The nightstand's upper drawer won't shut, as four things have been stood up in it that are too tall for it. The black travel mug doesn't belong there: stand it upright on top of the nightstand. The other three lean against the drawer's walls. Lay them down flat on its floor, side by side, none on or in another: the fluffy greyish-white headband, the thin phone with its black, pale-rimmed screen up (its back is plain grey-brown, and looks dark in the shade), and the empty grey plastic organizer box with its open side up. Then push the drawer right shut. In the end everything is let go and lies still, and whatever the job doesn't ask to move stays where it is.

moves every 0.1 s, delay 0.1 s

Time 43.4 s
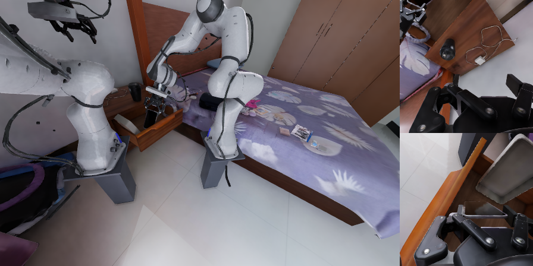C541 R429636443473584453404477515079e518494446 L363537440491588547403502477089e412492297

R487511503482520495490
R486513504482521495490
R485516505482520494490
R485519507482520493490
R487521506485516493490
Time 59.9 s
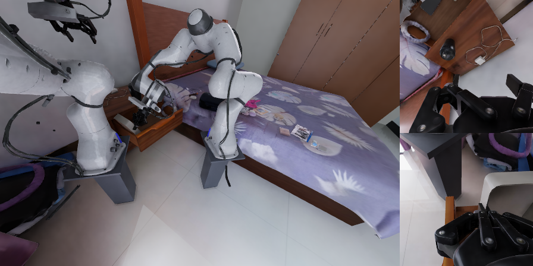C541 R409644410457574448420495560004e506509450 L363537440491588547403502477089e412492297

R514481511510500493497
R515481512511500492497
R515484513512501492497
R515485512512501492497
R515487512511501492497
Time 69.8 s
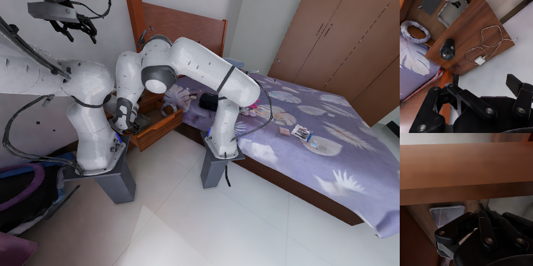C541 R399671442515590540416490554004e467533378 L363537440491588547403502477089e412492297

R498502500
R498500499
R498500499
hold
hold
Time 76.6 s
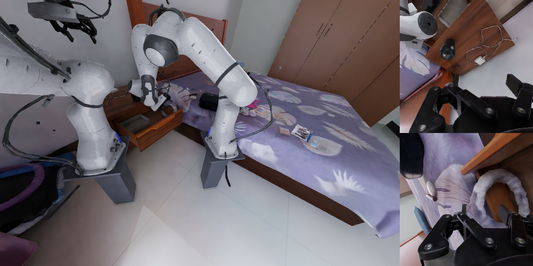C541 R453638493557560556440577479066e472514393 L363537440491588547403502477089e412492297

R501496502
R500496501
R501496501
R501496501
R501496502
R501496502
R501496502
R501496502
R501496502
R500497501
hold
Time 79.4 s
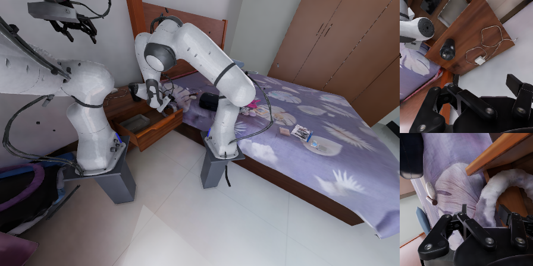C541 R462644501561557555443580481066e470519399 L363537440491588547403502477089e412492297

R497506504500498503500
R496504502500498503500
R496504502500499503500
R496503502500499503500
R497503501500499503500
R497504501500499503500
R497504501500499503500
R497504501500499503500
R497503501500499503500
R497503502500499503500
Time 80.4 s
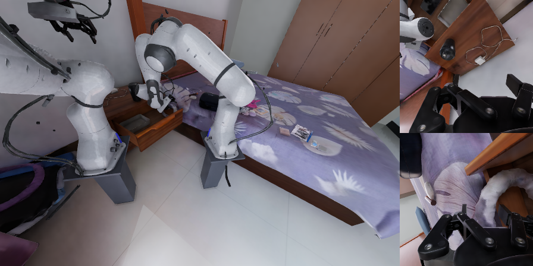C541 R462645501561557556443580480066e470520399 L363537440491588547403502477089e412492297

R498503501500499503500
R499503501
R499502501
R499502501
R499502501
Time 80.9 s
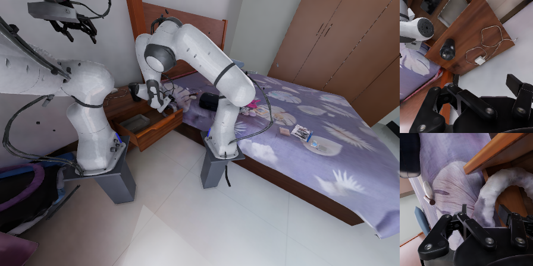C541 R462645502560557556443580480066e470520400 L363537440491588547403502477089e412492297

R499502501
R499502501
R499502501
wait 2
R502500499
R502499499
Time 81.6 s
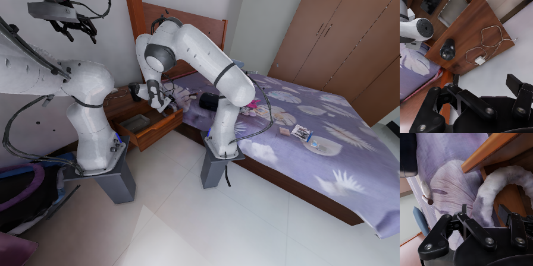C541 R461646502559558556441578479066e470520400 L363537440491588547403502477089e412492297

R502499499
R501498499
R501498499
R500498499
R500498499501500500460
R500498499501500500460
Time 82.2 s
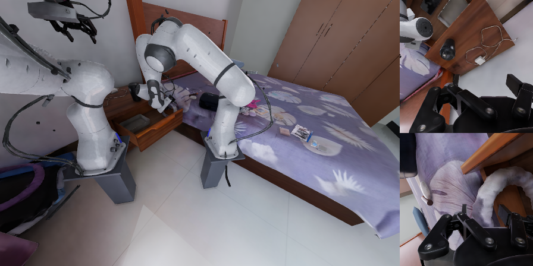C541 R461646502559559556441578480062e470520400 L363537440491588547403502477089e412492297

R500498499501500500460
R501498499500500500460
R500498499500500500460
R501498498500500499462
R501498498500500499463
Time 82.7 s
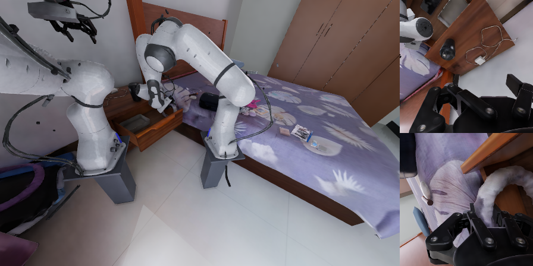C541 R461646502558559556441578480038e470520400 L363537440491588547403502477089e412492297

R501498498500500499463
R501498498
R501498498
R501498498
R501498498
R501498498
R501498498
R498497494500501502490
R494496489500502504490
R492496486499503508490
R490496483498504510490
R491496483496506514490
R492497483495507516490
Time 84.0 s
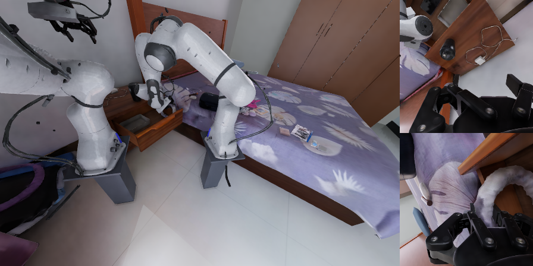C541 R459645499556561556437575481037e470518399 L363537440491588547403502477089e412492297

R494498484494508518490
R495500485493509518490
R495502487493510519490
R495503488492511520490
R494504488492511520490
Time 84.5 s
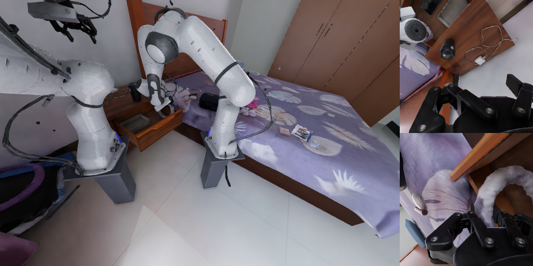C541 R457646496548572549424562483037e473512400 L363537440491588547403502477089e412492297

R494504488492511520490
R494502489493509517490
R494502490493509515490
R493502490494509515490
R493501492495507512490
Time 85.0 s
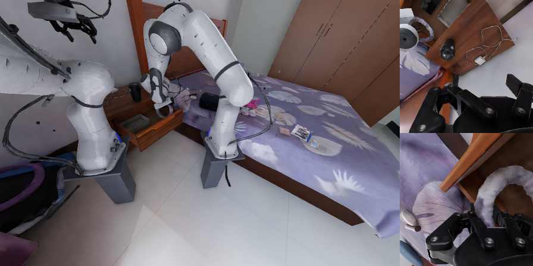C541 R456648493540582540413548487037e477507405 L363537440491588547403502477089e412492297

R495499495496505509490
R496497496497504506490
R496497497497504505490
R496498497498503505490
R496498498498503505490
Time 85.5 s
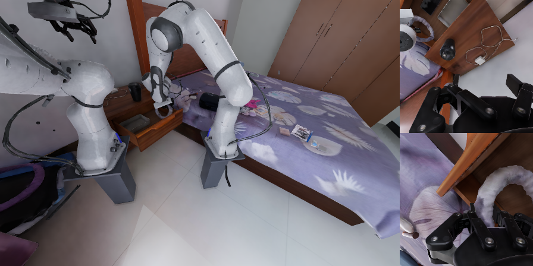C541 R456648492537585538411545488037e478505406 L363537440491588547403502477089e412492297

R496498498498503505490
R496497499498503505490
R496497499498503504490
R496497499498503504490
R497497499498503504490
R497497499498503504490
R497497499498503504490
R497497499498503504490
R497497499498503504490
R497498499498502504490
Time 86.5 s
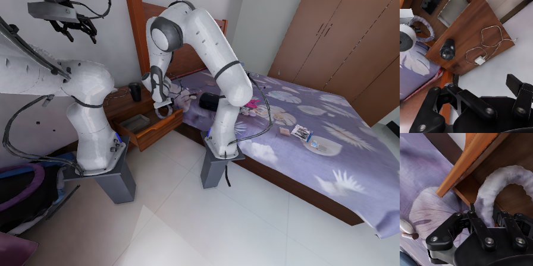C541 R456648492536585537411543489037e478505407 L363537440491588547403502477089e412492297

R498498499498502503490
hold
hold
hold
hold
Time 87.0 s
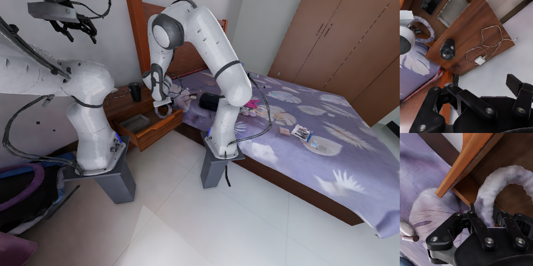C541 R455647492535587536409541490037e479503408 L363537440491588547403502477089e412492297

hold
hold
hold
hold
R499503497499502504490
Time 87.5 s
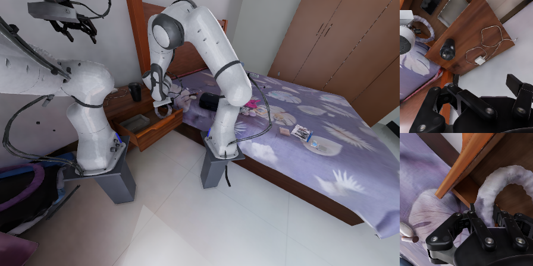C541 R455648491535587535409541490037e480503409 L363537440491588547403502477089e412492297

R498506493497506508490
R497507491495509512490
R497505492494511513490
R497503493493511514490
R496502493493511513490
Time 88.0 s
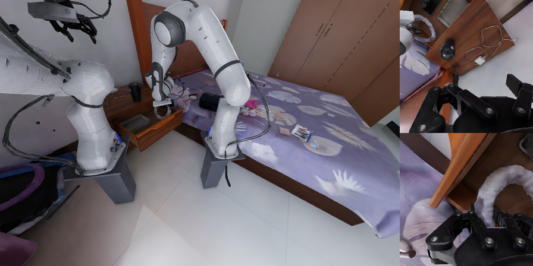C541 R454651489526593527404528498037e482502413 L363537440491588547403502477089e412492297

R495502491493510513490
R494502490493510512490
R493503489492510511490
R493503489492510510490
R493504490492509510490
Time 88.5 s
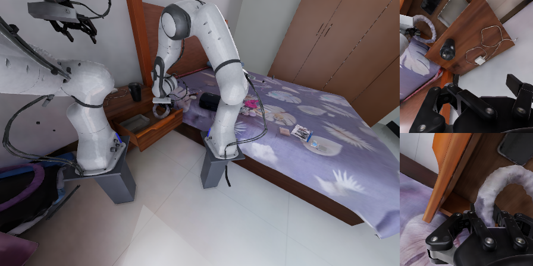C541 R451651487514598516401512509037e488499421 L363537440491588547403502477089e412492297

R493504490492509510490
R493505490492509509490
R493506490492509509490
R493506491492508508490
R492507492492508508490
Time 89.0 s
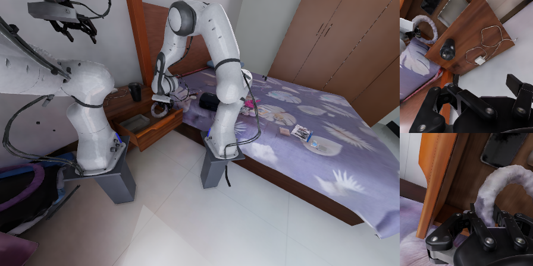C541 R447652484502600505402501519037e493498429 L363537440491588547403502477089e412492297

R492507494492507507490
R490507495493507507490
R488508497493507507490
R487509497493506507490
R486511498493506507490
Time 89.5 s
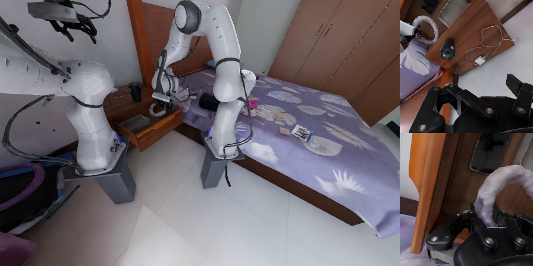C541 R444652483491600497404493527037e499498436 L363537440491588547403502477089e412492297

R486514499493506507490
R486518501493506506490
R484520503493506506490
R483522506494505506490
R483523506494505505490
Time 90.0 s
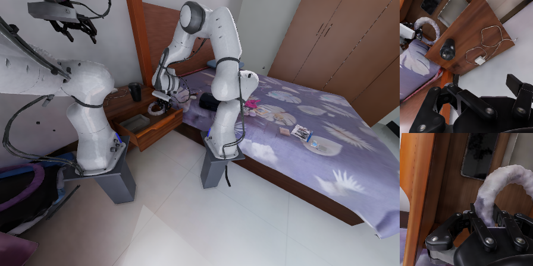C541 R440653483482598490407487534037e503500442 L363537440491588547403502477089e412492297

R484525507494505504490
R486527506494504504490
R488529504494504503490
R490530504494503502490
R491531504495503501490
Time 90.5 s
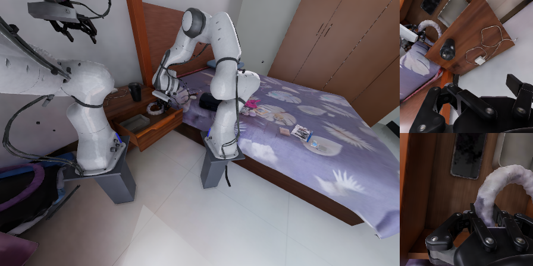C541 R436657486476596487409483538037e505505447 L363537440491588547403502477089e412492297

R491531504495503501490
R492531504495502501490
R493531504495502500490
R495532502495502500490
R496532499495501499490
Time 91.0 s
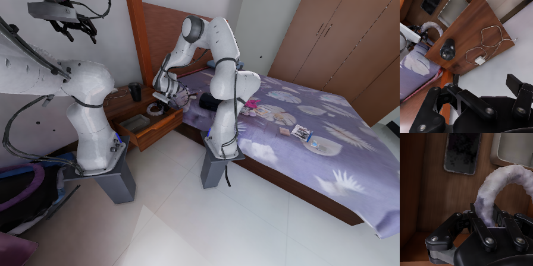C541 R435662490474596487410481540037e504511451 L363537440491588547403502477089e412492297

R497531496495501499490
R497527495496501499490
R498526494496501499490
R498525494496501499490
R499525494496501499490
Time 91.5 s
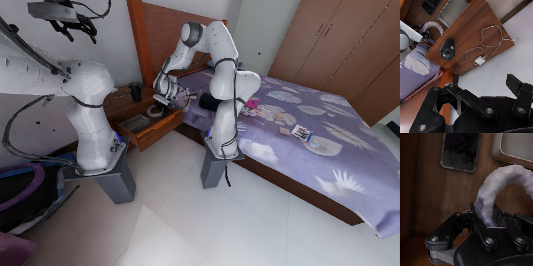C541 R434667490474596486410482540037e503515453 L363537440491588547403502477089e412492297

R499526494497501499490
R499524494497501499490
R499521494497501499490
R499519494497501499490
R499517494
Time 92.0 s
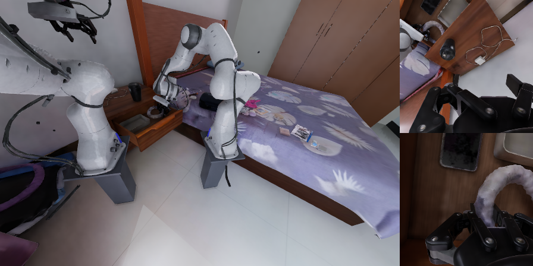C541 R434669490474595485410482541037e503518453 L363537440491588547403502477089e412492297

R499516494
R500516494
R500516494497501499490
R500515494
R500512495
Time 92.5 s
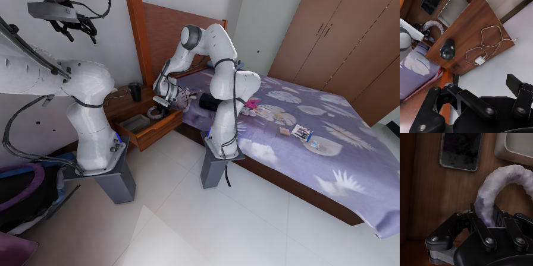C541 R434671490474595485411482541037e503519454 L363537440491588547403502477089e412492297

R499510496
R500509496
R500510495
R500510495
R500510495
R500510495
R500510495
R500510495
R500509495
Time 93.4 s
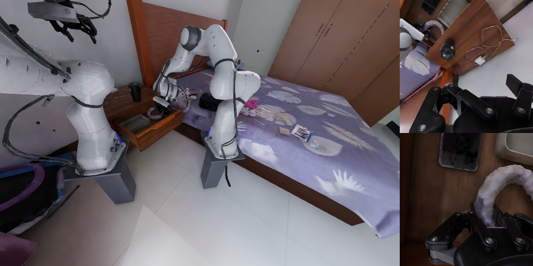C541 R434672490474595484411482541037e503520454 L363537440491588547403502477089e412492297

R500506496
R500503498
hold
hold
R500499498
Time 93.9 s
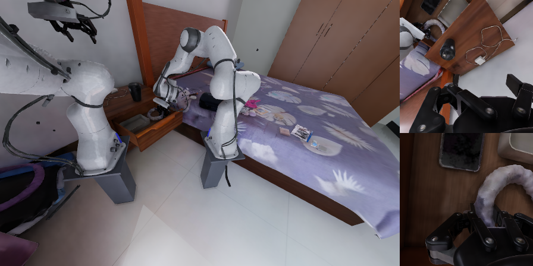C541 R434674489474595484411483542037e502521454 L363537440491588547403502477089e412492297

R500499498
R500499498
hold
hold
hold
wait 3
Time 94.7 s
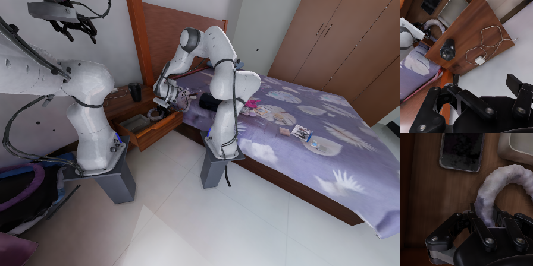C541 R434674489474595483411483542037e502521454 L363537440491588547403502477089e412492297

hold
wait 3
R502499501
R502499501
R502499501500500499518
R501499500500500499518
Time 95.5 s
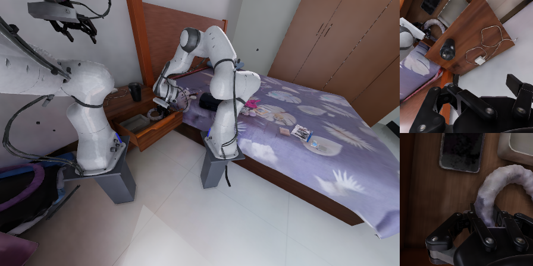C541 R434674489474595483411484542037e502521454 L363537440491588547403502477089e412492297

R500499500500500500518
R500499500500500500510
hold
hold
hold
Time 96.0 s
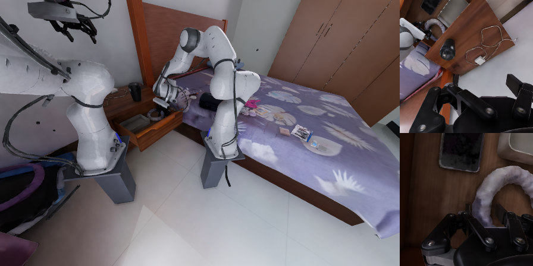C541 R434674489475595483411484542055e502520454 L363537440491588547403502477089e412492297

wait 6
R502494500
R503488500
R505482500501499500500
R507479499501498499500
R510475497501497499500
R512473495501496499500
R515468492502492499500
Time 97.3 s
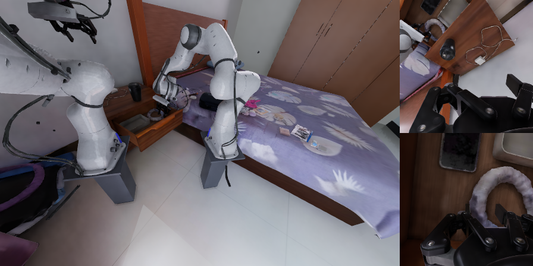C541 R434667490475595484410483541055e503515452 L363537440491588547403502477089e412492297

R517464489502489498500
R522459483504483497500
R526455480505479496500
R528456475506475496500
R529459472507473495500
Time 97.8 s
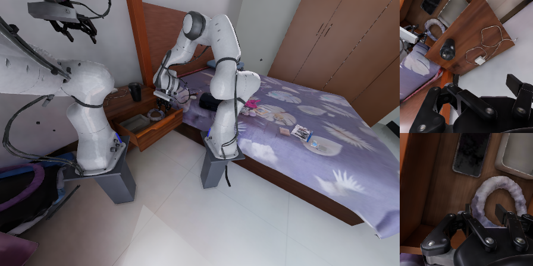C541 R439654486479596483405484525055e506504447 L363537440491588547403502477089e412492297

R529463470507471495500
R529467469507470495500
R529471468506470496500
R529474469506471496500
R531477469505471496500
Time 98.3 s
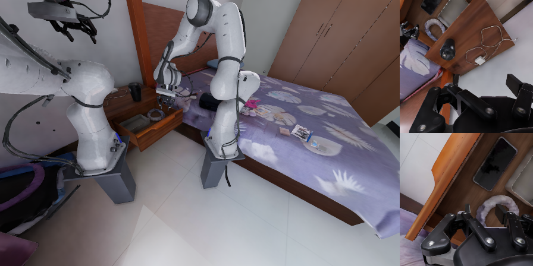C541 R447643476490598484401488493055e510491438 L363537440491588547403502477089e412492297

R532479468505471496500
R534481467504470496500
R535483465504470496500
R536487464503470496500
R536490463503470496500
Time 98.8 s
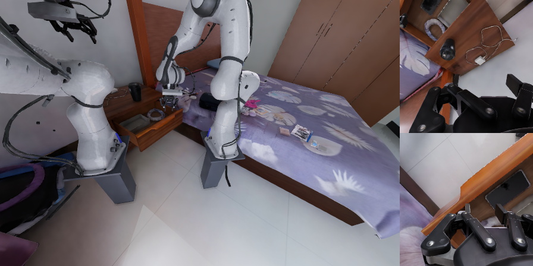C541 R458638464500599484408494462055e514483430 L363537440491588547403502477089e412492297

R527493472502476498500
R524497473502476498500
R523501473502474498500
R521510472501472498500
R516515474501472498500
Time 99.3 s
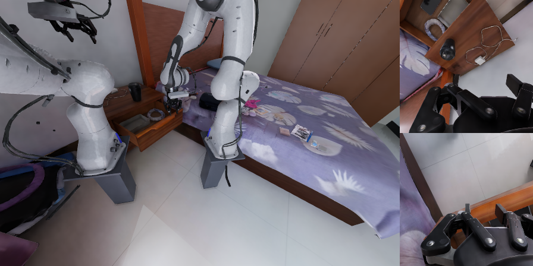C541 R470638452511598485422499438055e516479425 L363537440491588547403502477089e412492297

R509514482501477500500
R501516490501481501500
R496519495501484502500
R493521497501485502500
R491522498500486503500
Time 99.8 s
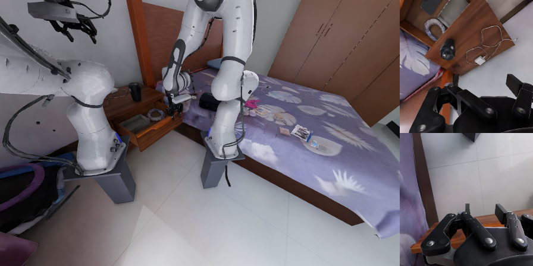C541 R474642446518598487435501424055e514479424 L363537440491588547403502477089e412492297

R490519499500489503500
R488517502501490503500
R487516504501491503500
R485516504501491503500
R485517503500491504500
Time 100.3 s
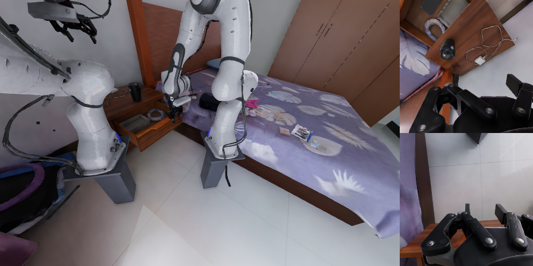C541 R475646444520597487441502419055e511482426 L363537440491588547403502477089e412492297

R485516503500491504500
R486514504501493504500
R487511505501494504500
R487509505501494504500
R487508504501495504500
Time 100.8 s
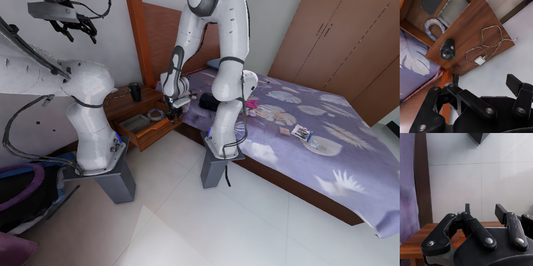C541 R475648444521597487443501418055e510483427 L363537440491588547403502477088e412492297

R488507504501495504500
R488507504501495504500
R488507504501495504500
R488507504501495504500
R488507504501495504500
R490507503501496503500
R493506502500497502500
R496504501
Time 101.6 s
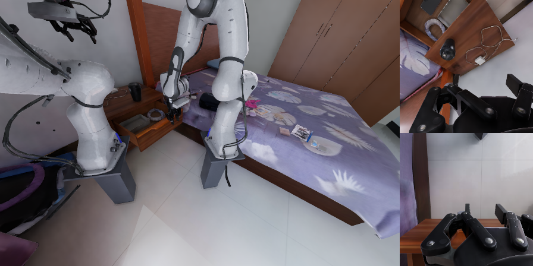C541 R472650445518598489446500416055e509484428 L363537440491588547403502477088e412492297

R498502501
hold
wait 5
R494500503
R489500507501500501500
R483500510
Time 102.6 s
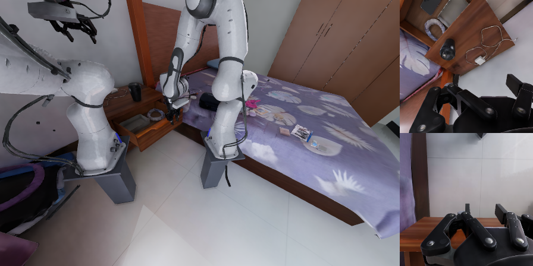C541 R470650446517598489447500415055e508485429 L363537440491588547403502477088e412492297

R481501511501500501500
R473501515502500503500
R467502518503500505500
R460502522505500507500
R452503527506500510500
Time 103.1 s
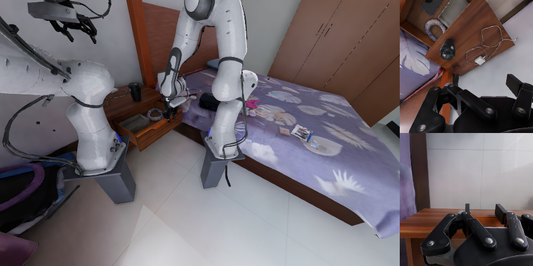C541 R463650451513599492447500415055e506487430 L363537440491588547403502477088e412492297

R454503526506501509500
R452503527506501510500
R451502528507501510500
R456502525506501509500
R454502526506502509500
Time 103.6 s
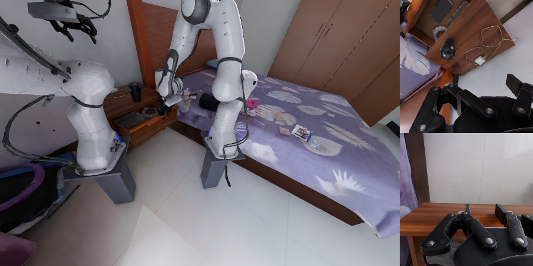C541 R449650460501600499448500414055e503491432 L363537440491588547403502477088e412492297

R452502527506502510500
R456502525506502509500
R453502527507502510500
R451502528507502510500
R455502526506502509500
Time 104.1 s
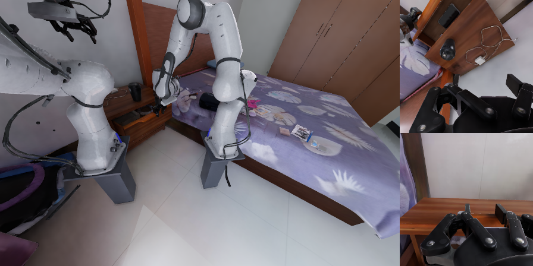C541 R435651468491599506448500414055e499496433 L363537440491588547403502477088e412492297

R453502527506502510500
R452502528506502510500
R456502525506502509500
R458502524505502508500
R462501521505502508500
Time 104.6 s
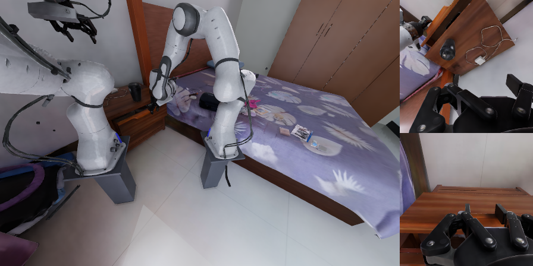C541 R422651476481597512448500414055e495501435 L363537440491588547403502477088e412492297

R468501518504502506500
R472501515503502505500
R476501513502502504500
R481500510501502503500
R482500509501502502500
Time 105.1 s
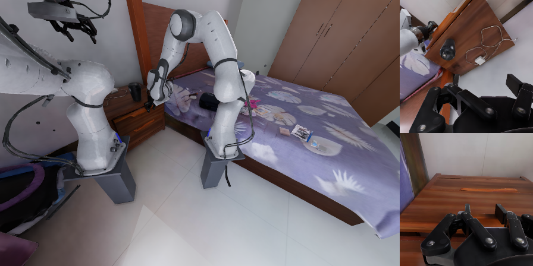C541 R415652481476596515448501414055e492505435 L363537440491588547403502477088e412492297

R483500508
R483500507
R483500507
R484500507500502502500
R484500507
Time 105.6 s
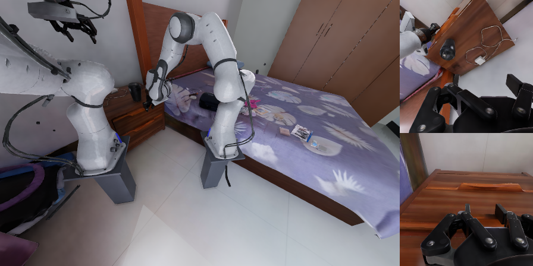C541 R412652483474595516448501414055e491507436 L363537440491588547403502477088e412492297

R487500505
R489500503
R492500502
R493499501
R493499501
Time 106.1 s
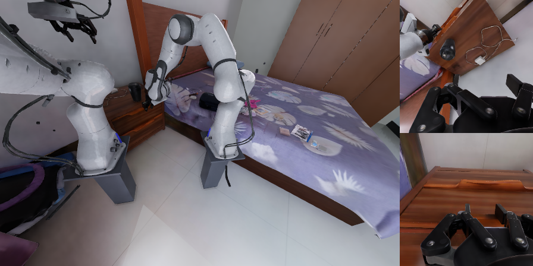C541 R410652484474595517448501414055e490509436 L363537440491588547403502477088e412492297

R494499501
R494499501
R494499501
R494499501
R494499501
R494499500
R494499500
R494499500
R494499501
R495498501
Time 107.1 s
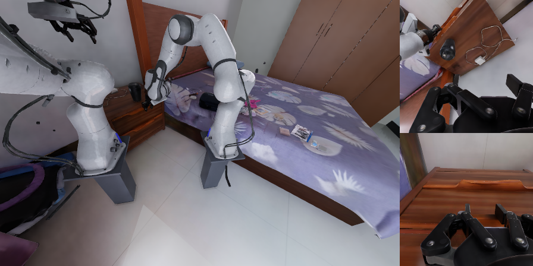C541 R410652484474595516448501415055e490508436 L363537440491588547403502477088e412492297

R495497501
R496497501
R496497501
R504494496
R512491491
R523478484
R534466478
R541454474
R546446473
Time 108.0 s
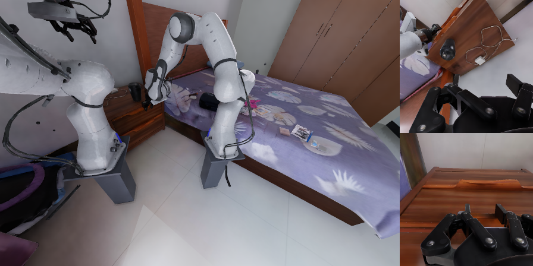C541 R412648482473595517447500415055e493504435 L363537440491588547403502477088e412492297

R544450476
R540458478
R534473481
R528485484
R523493486
